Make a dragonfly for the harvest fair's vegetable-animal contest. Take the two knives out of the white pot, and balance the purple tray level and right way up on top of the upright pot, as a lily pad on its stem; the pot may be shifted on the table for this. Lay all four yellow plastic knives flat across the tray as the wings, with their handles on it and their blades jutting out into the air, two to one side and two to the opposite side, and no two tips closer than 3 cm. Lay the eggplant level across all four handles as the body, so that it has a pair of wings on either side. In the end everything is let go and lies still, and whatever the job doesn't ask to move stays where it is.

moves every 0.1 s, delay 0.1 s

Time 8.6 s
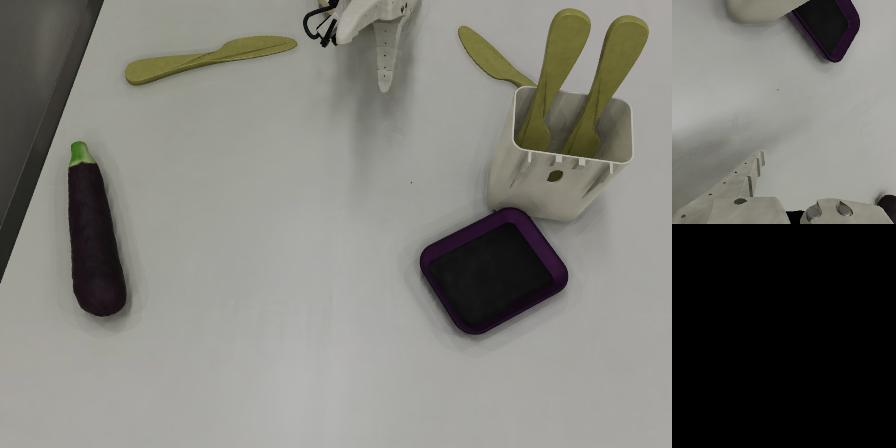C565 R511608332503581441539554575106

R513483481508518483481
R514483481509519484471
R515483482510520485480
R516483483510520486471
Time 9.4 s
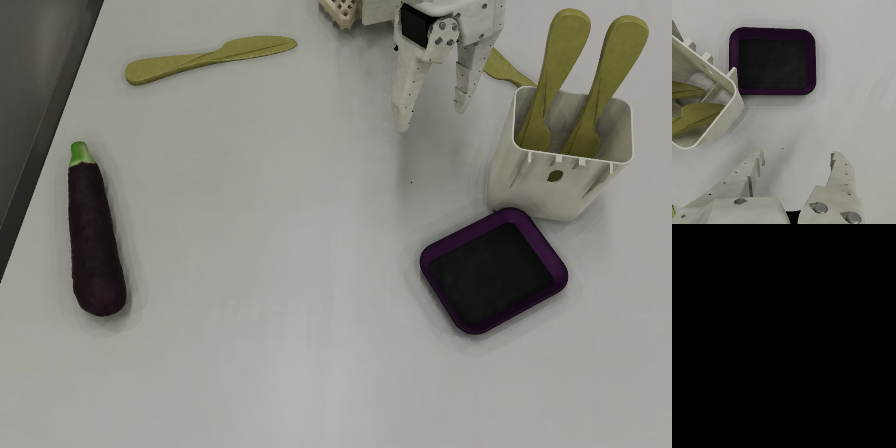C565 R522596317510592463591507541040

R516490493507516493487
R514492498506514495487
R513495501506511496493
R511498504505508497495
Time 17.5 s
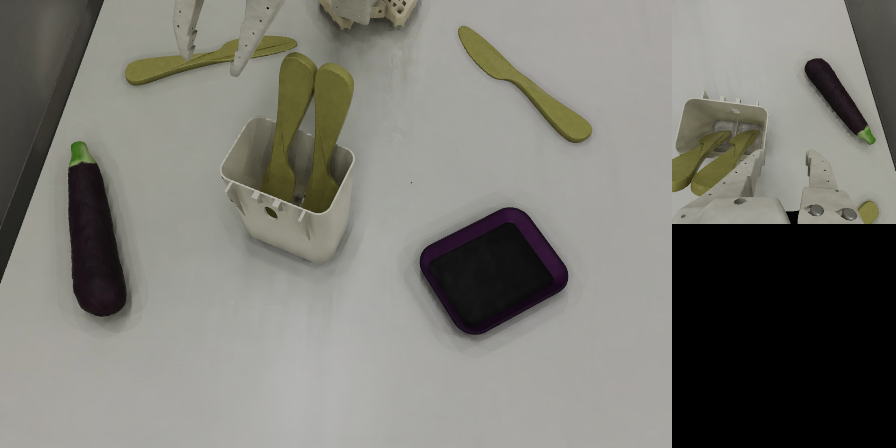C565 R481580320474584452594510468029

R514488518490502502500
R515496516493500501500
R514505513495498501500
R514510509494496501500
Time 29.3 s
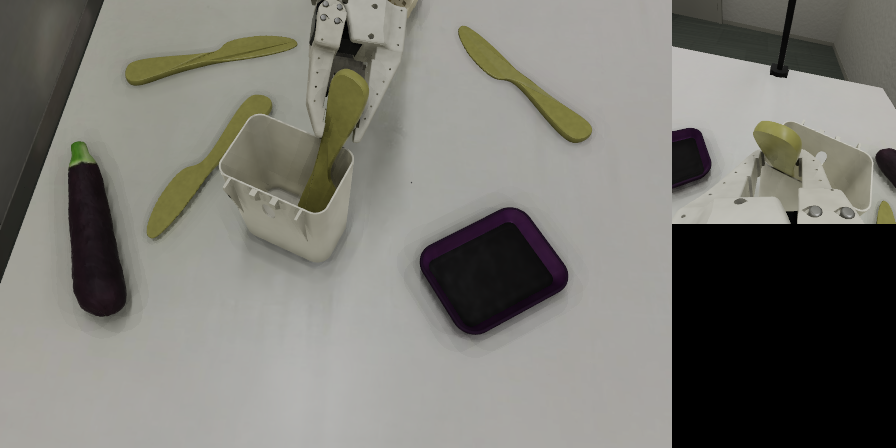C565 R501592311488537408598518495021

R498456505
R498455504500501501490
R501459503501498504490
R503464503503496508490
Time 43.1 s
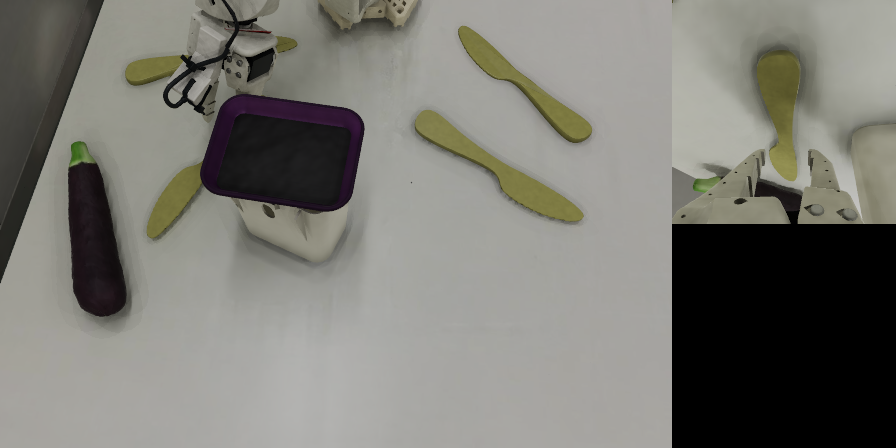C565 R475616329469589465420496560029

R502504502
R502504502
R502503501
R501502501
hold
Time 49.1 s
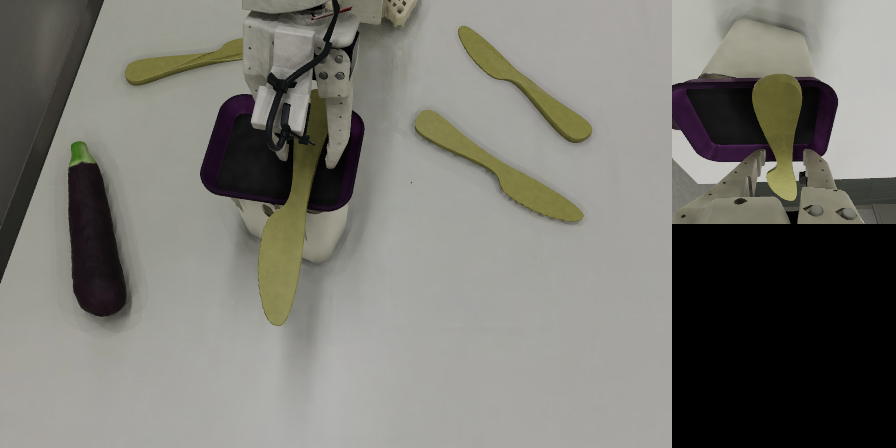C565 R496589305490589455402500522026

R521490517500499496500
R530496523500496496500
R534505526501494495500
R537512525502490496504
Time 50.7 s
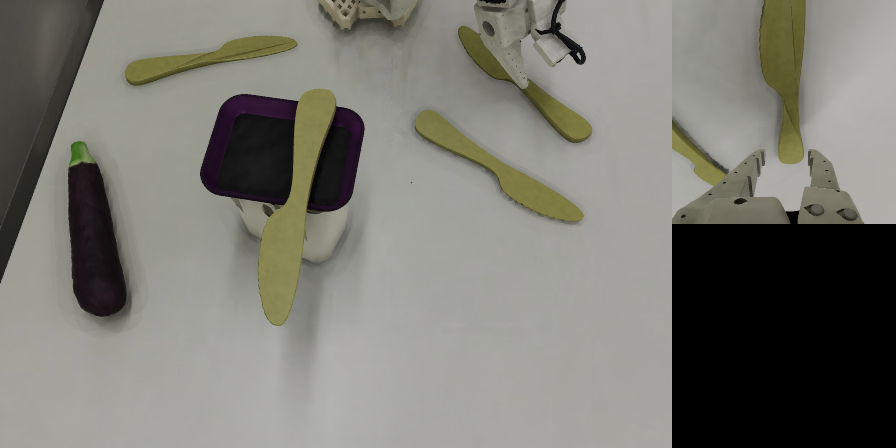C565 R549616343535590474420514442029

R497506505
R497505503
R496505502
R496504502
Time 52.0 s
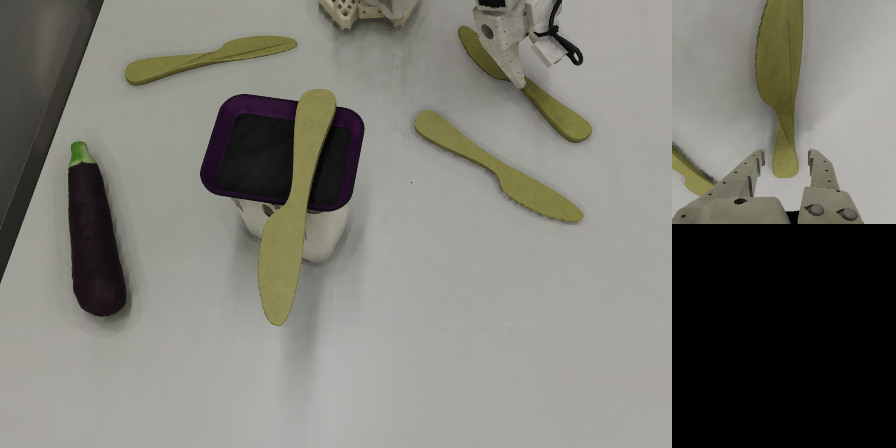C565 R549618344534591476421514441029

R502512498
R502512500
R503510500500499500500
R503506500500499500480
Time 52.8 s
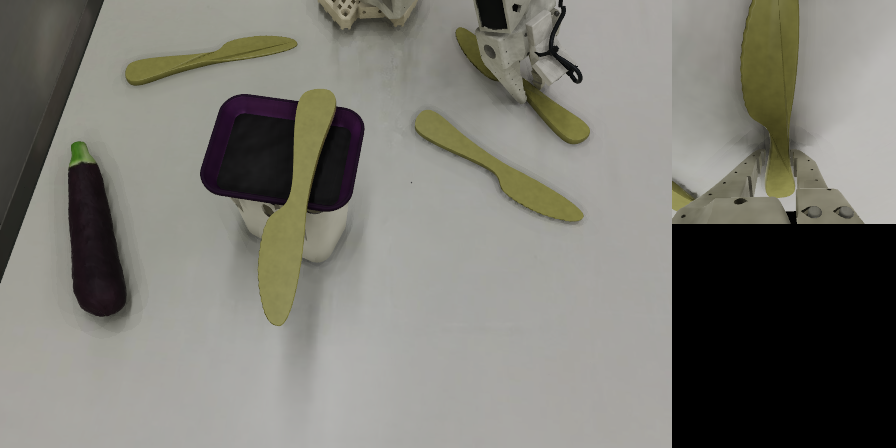C565 R550623344535590476422514440017

R501492500500500500484
R500483497
R500475494499501500490
R496464484497505499490
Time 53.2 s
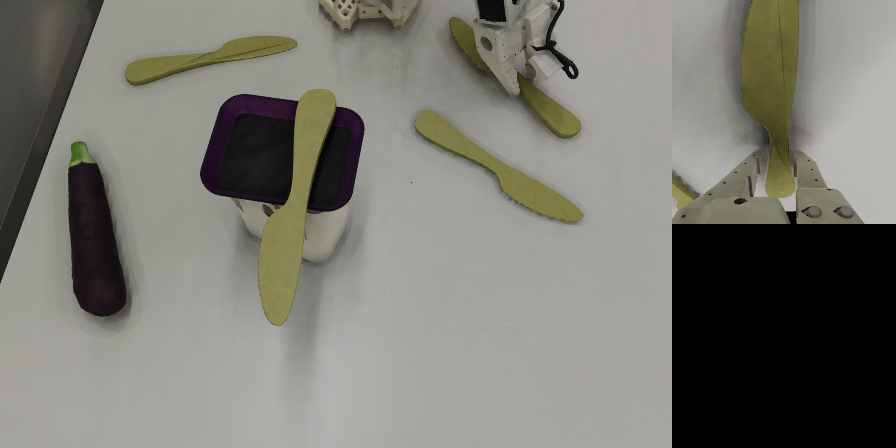C565 R548621346530593479421512440017

R491457475495508498490
R483452470494512498490
R477449469494514499490
R473453468494516500490
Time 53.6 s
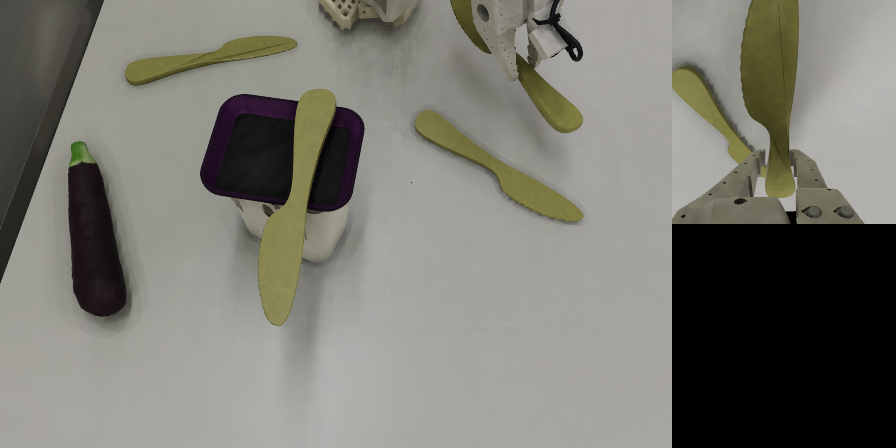C565 R542606337524593473413509451017

R471458469495517501490
R467467468496520501490
R463475468497521501490
R458485469499523502490
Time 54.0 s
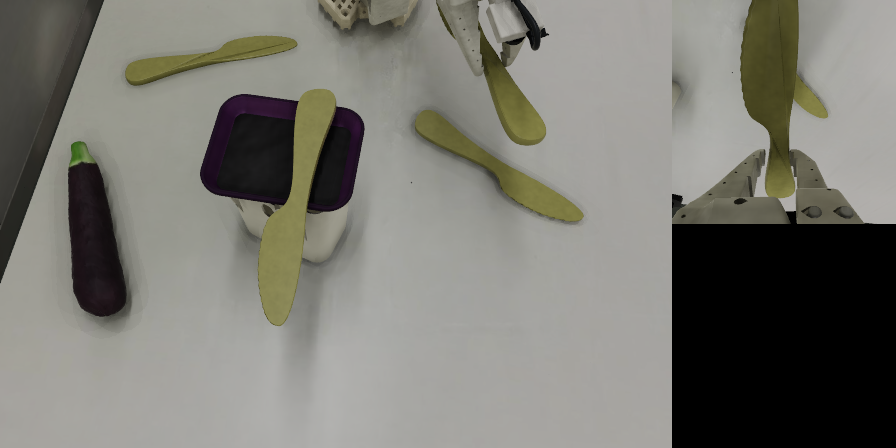C565 R530590324515592463403505475017

R454491469500525501490
R456495475500522501490
R459496481500519501490
R471496488500513501490
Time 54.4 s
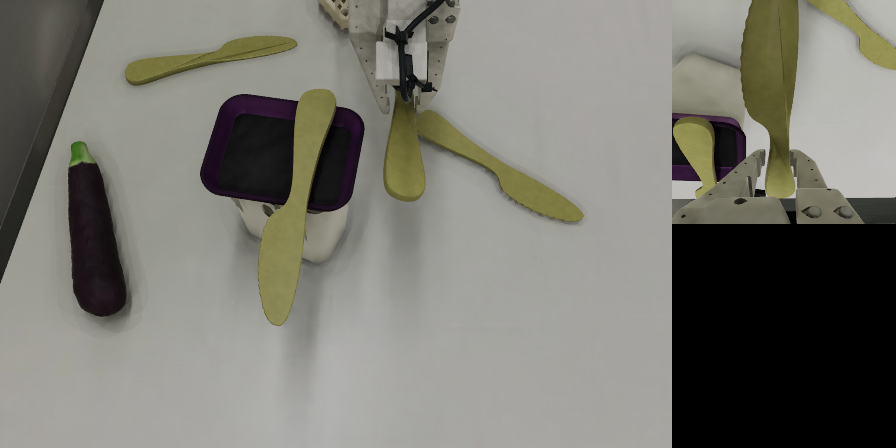C565 R512588313501592462400504508017

R481497494499508501490
R491496497498503501490
R496496498
R498495499
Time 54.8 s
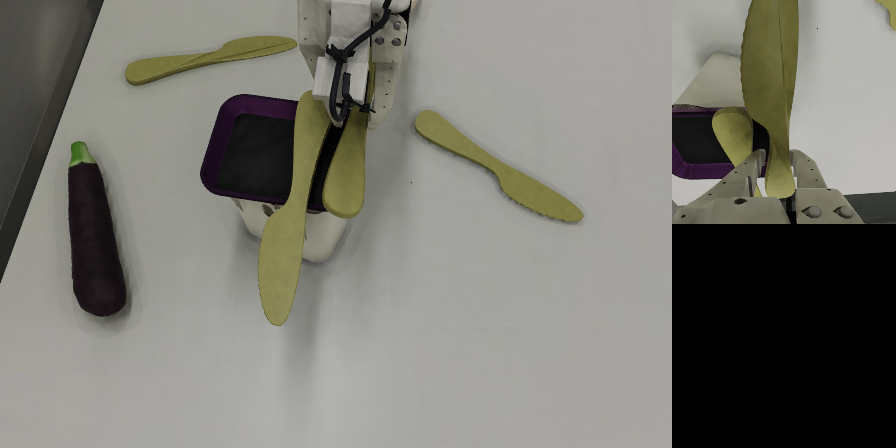C565 R505589310497593463402504518017

R498495499
R498496499
R499496499
R499497500
R499497500
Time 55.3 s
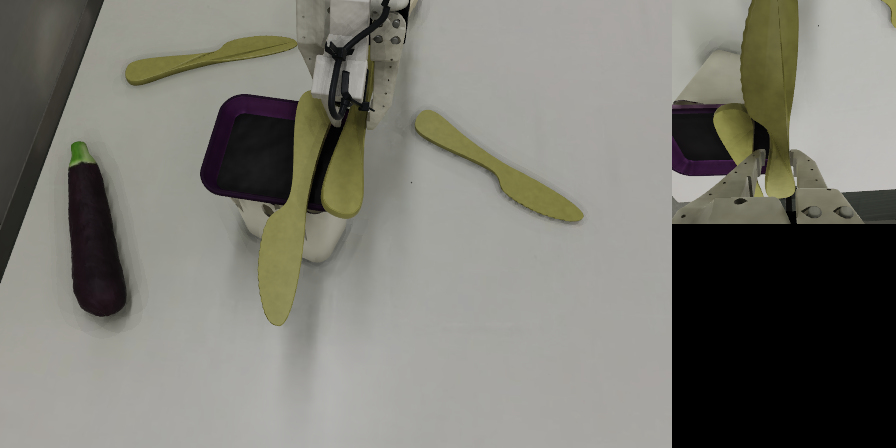C565 R505588310496592462402503518017

hold
hold
hold
hold
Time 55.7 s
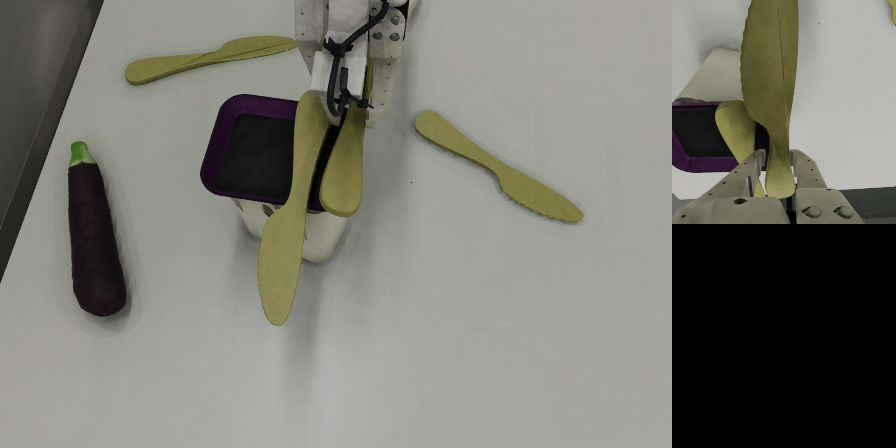C565 R505587310496592461402503518017

R500501500
R501502499499501499490
R502505499
R503508499
R501510501501502499490
R497508501501504499490
R497506501501504499490
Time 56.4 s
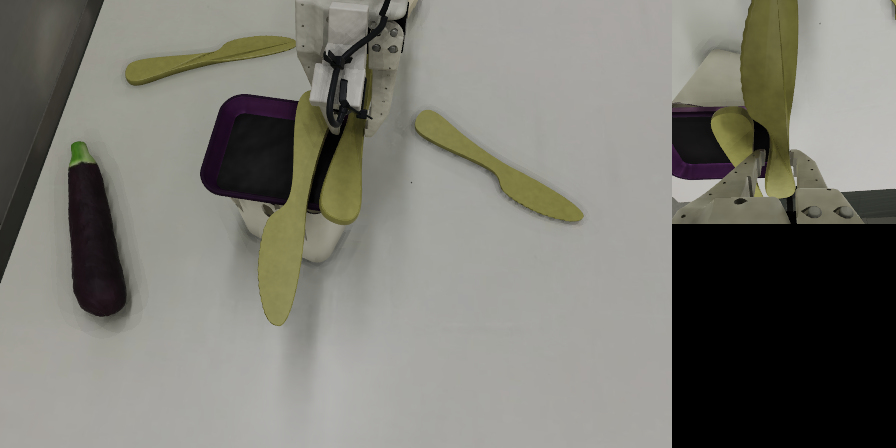C565 R505590310496592461402504518017

R497505501500503499490
R498503501
R499502500
R500502500501501499514
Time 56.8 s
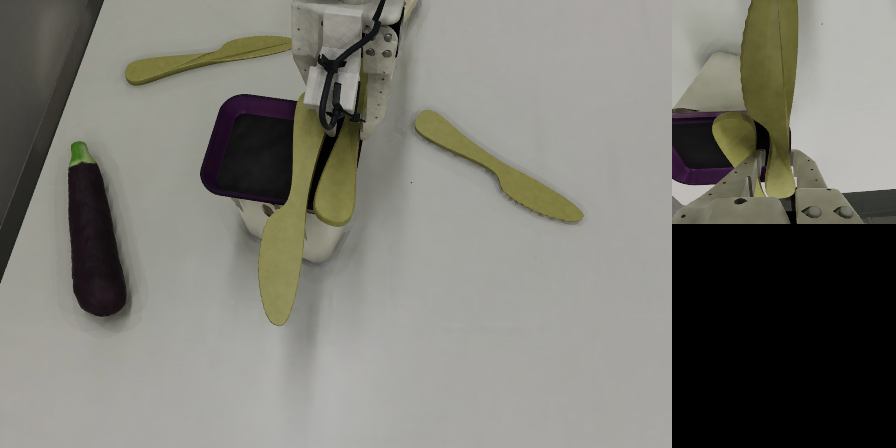C565 R504591310496592461402504520017

R500502500501501499507
R500501501500501499505
R500499501
R499492502498503499500
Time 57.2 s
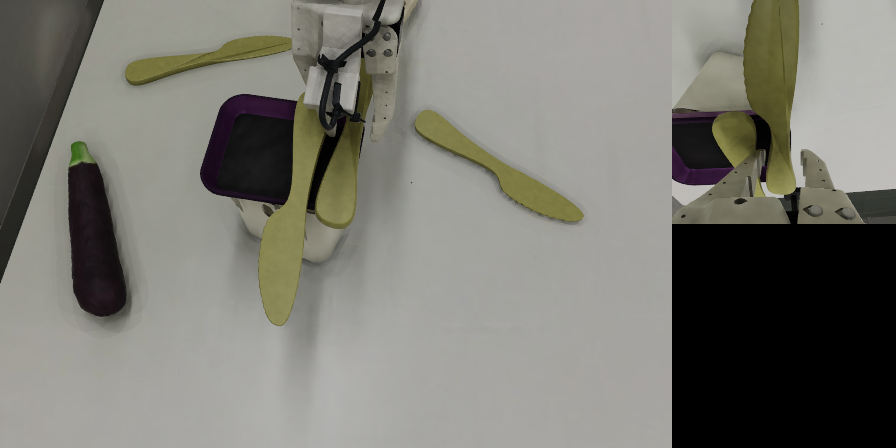C565 R504591310496592461402504521024

R498484504495505499500
R493478514488517495500
R488474521480528492500
R487477532476535487500
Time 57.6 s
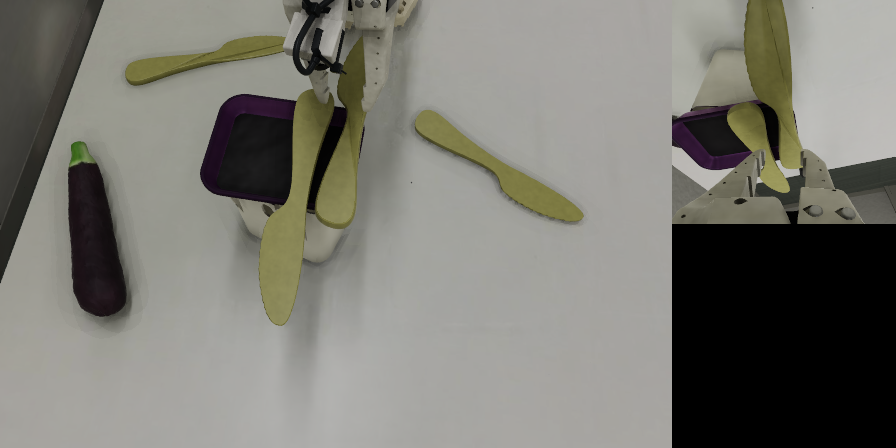C565 R502583314492587450408513537024

R487477537472539484500
R488480537473538482505
R489485534475537480505
R490495528479536478505
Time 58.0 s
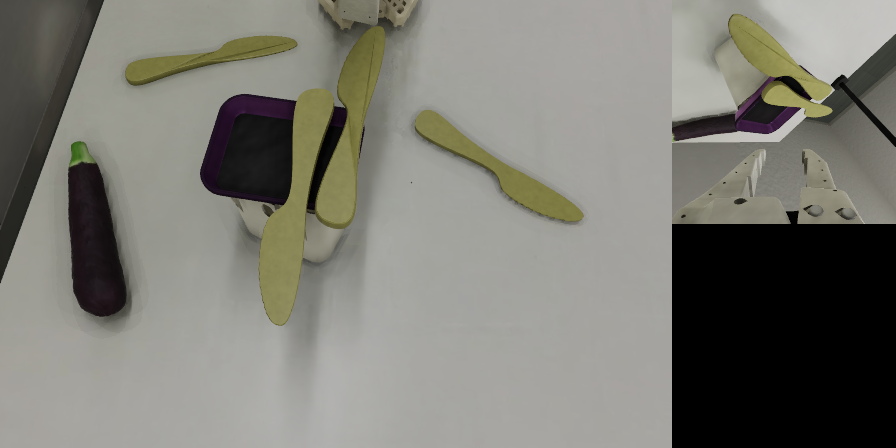C565 R497573328476565428448554566026

R489504524483535475500
R486514517488535473500
R484521511490535472500
R482528508492536471500
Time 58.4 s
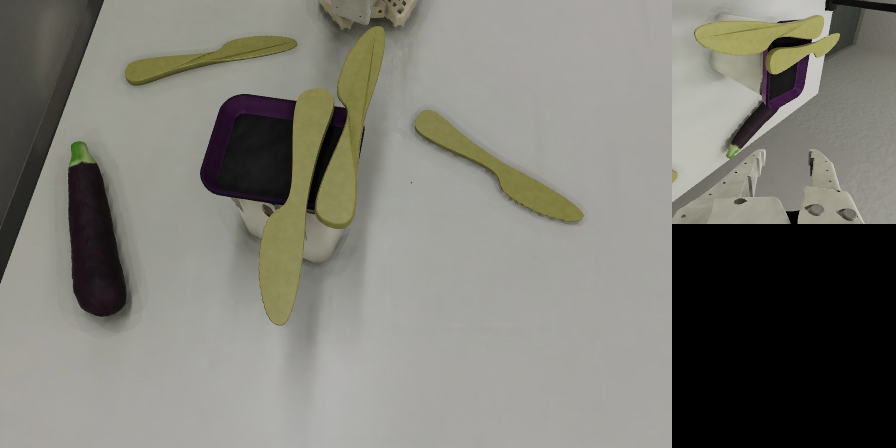C565 R491575337461559430511579560030

R480532507493538470500
R479534508494539470500
R480535509494540471500
R481535511492541472500
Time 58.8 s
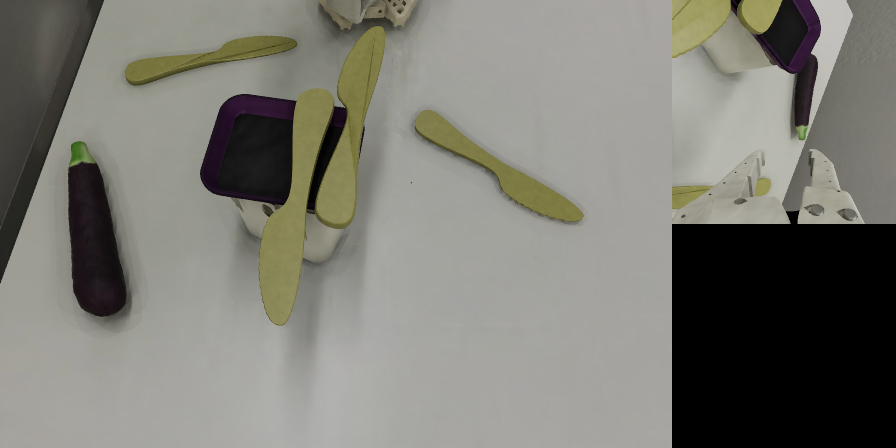C565 R483587341453570446570567525030

R481536513492543473500
R482536515492544475500
R483535516492545476500
R484535518491546477500
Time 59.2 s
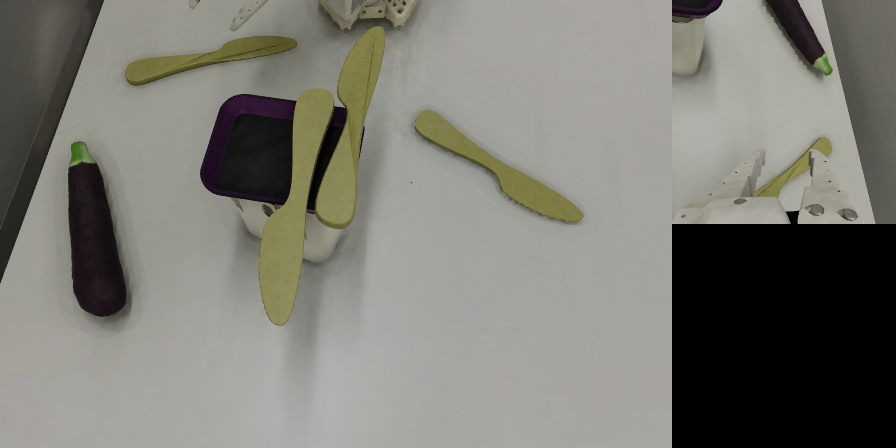C565 R474600346452581465586534462030

R485536519491547478500
R488531518492543481500
R490527516493538484500
R494519511496526490500
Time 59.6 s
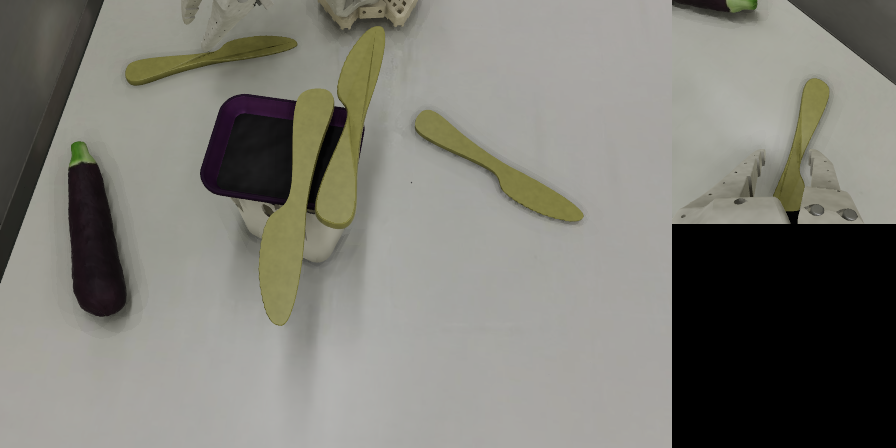C565 R467613353460590482548504412030

R496511507498515494500
R497505504499507497500
R498501501
R497498499
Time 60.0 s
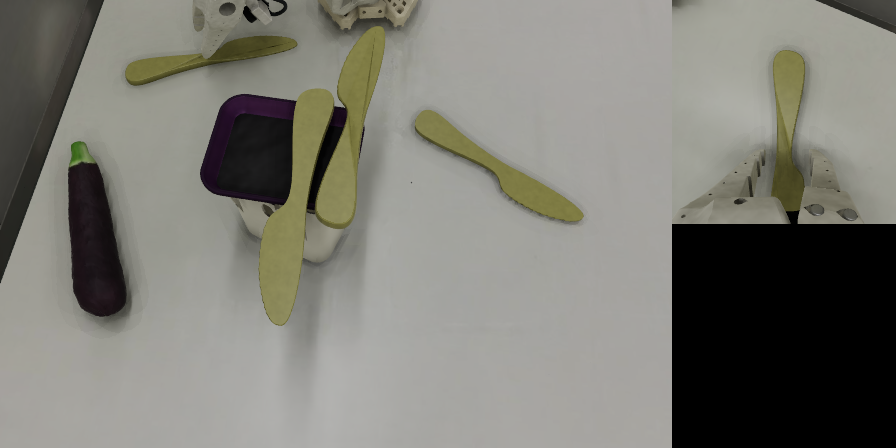C565 R467618356466593487530498405030

R497498499
R497498499
R498498499
hold
hold
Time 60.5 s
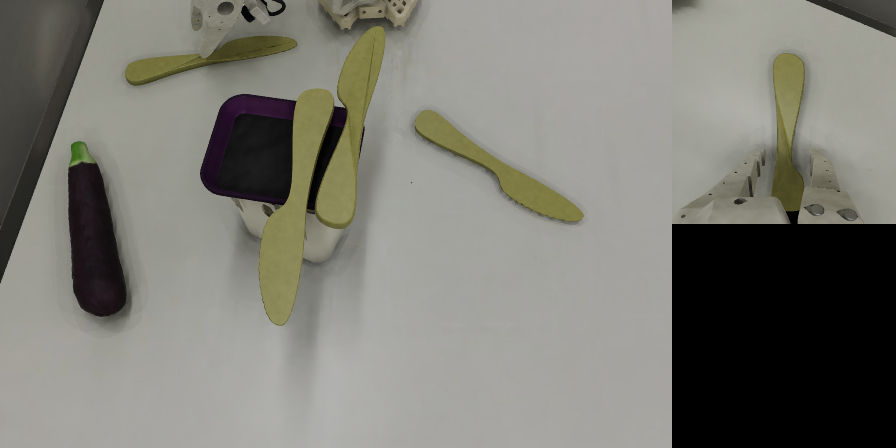C565 R467618356466593487530498405030

R499502500
R500505500
R500510500
R500514500
R501515501501501497500
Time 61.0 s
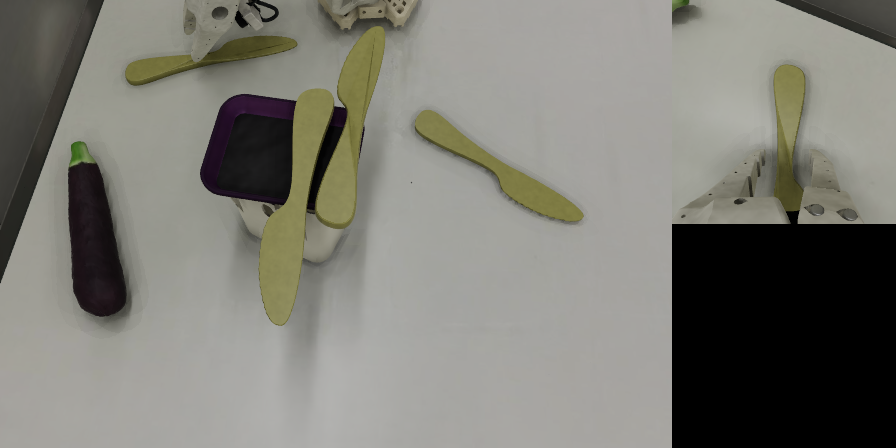C565 R465619355462591486530497405030

R501514502501502497500
R502510503501502498481
R503505504501502498481
R504503503501501498477
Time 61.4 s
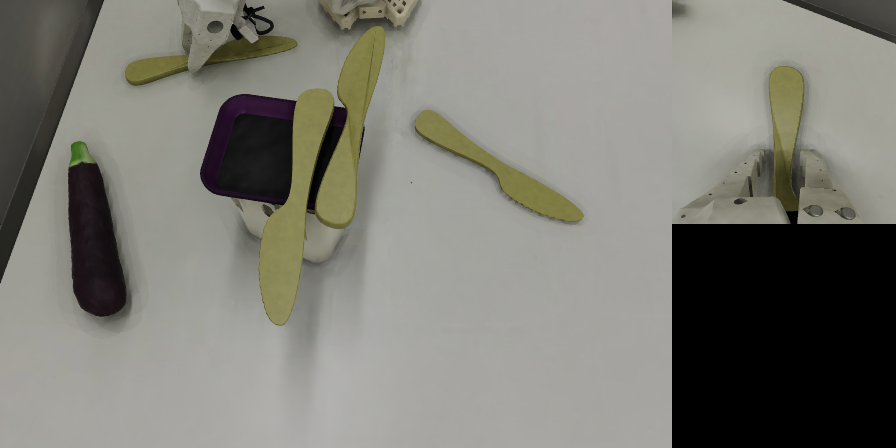C565 R463622355462591486528497404019

R505504502501500497486
R504500501
R503496501501500498500
R504487499501499499500
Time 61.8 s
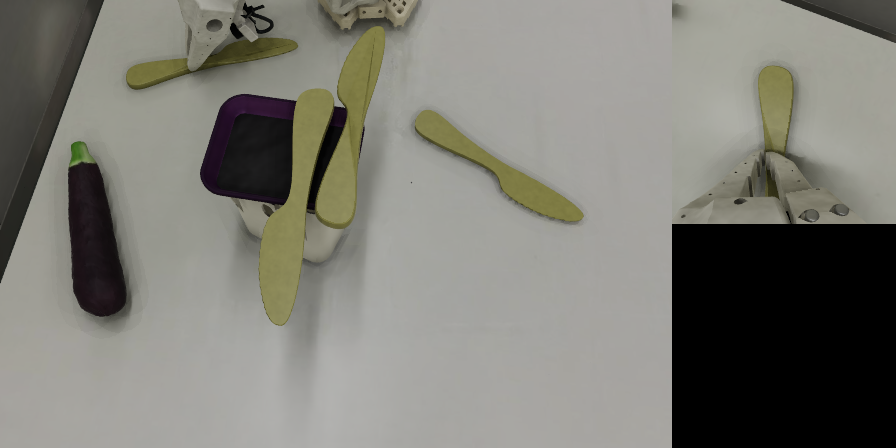C565 R463622356463592487527497404000

R504480497500497499500
R503468488500492502500
R506462481500487502500
R510456474499481504500
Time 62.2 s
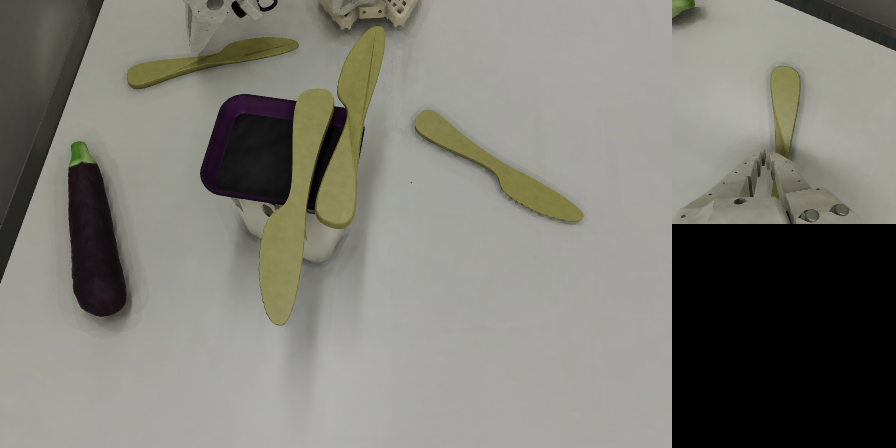C565 R465613354466593486532497405000

R514453470499478504500
R516457468500476503500
R518463467501474502500
R520472465502472502500
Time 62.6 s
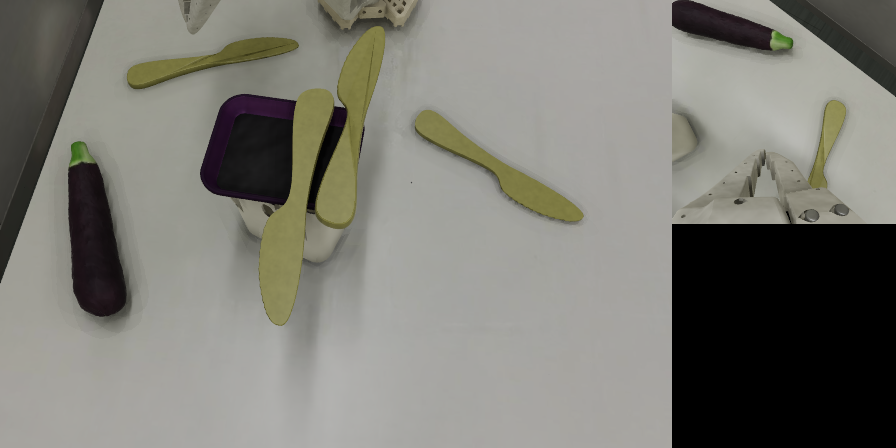C565 R470594341466590473559498419000

R520480464503471501500
R523490462505470501500
R526496460505468501500
R526500467506471501500
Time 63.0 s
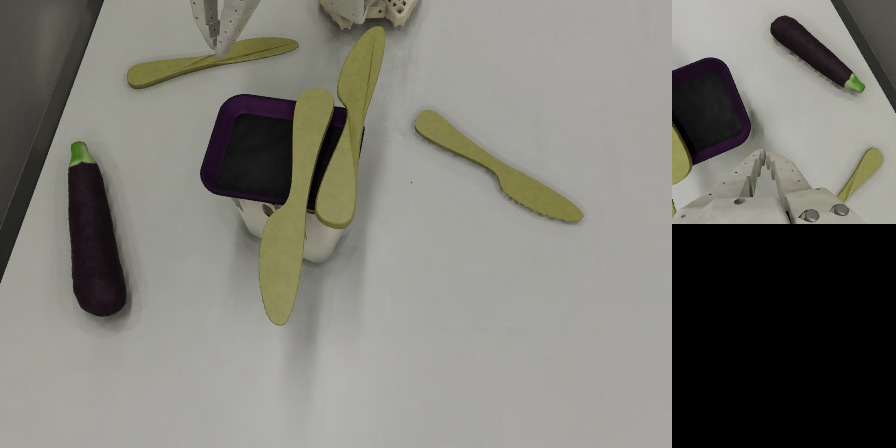C565 R478586325477590464586502450000

R524502473505475501500
R518502482504483501500
R513502490503489500500
R507502497503494500500
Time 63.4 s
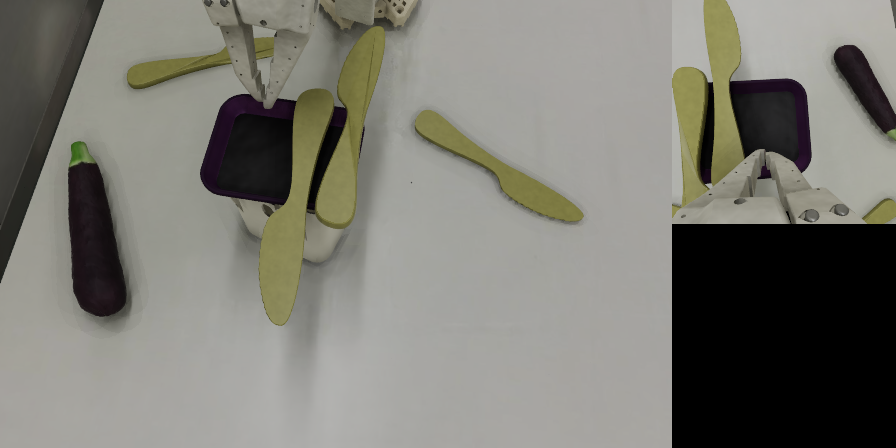C565 R486586314485592463597506476000

R504502500502497500500
R503501501
R502501501
R502501502
R502501501
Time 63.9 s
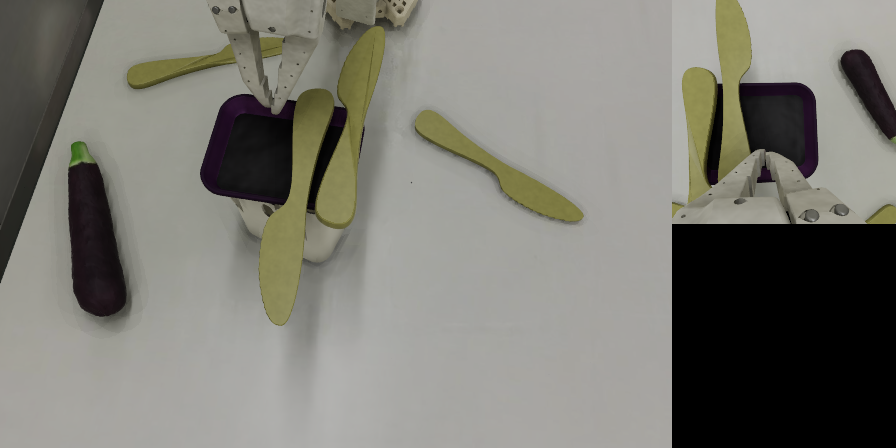C565 R487586313486592463598506479000

R502501501
hold
hold
hold
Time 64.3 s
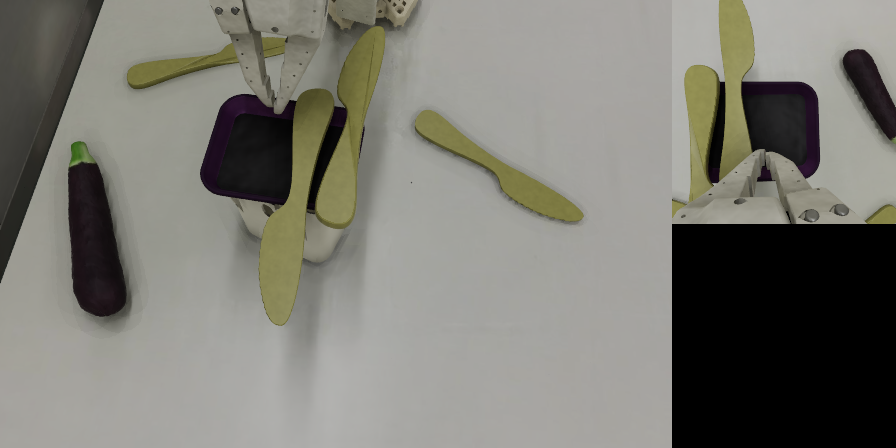C565 R487587314486592463598507480000

R496501506499504500514
R493501511498508499506
R490504524497514499507
R488506534495519499500
R489509543494525499513
